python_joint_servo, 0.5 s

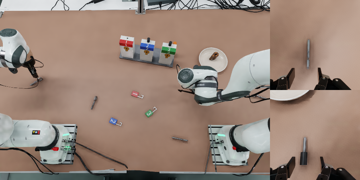R joints 20 6 22 -151 -46 142 145, 320 -311 43, 20 -36 -91, -88 -48 0, 54. L joints 2 2 17 -147 21 143 -122, 392 700 99, -15 23 -96, 84 54 0, 52. Camera -43 32 1043, 32 2 -95, 0 -100 -2
right.servo_j([0.347, 0.109, 0.392, -2.632, -0.808, 2.477, 2.523])
right.gripper.move(0.054)
left.servo_j([0.032, 0.037, 0.297, -2.561, 0.363, 2.489, -2.130])
left.gripper.move(0.052)

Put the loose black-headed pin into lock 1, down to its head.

right.servo_j([0.343, 0.209, 0.362, -2.581, -0.891, 2.501, 2.572])
right.gripper.move(0.055)
left.servo_j([0.032, 0.040, 0.297, -2.557, 0.363, 2.489, -2.130])
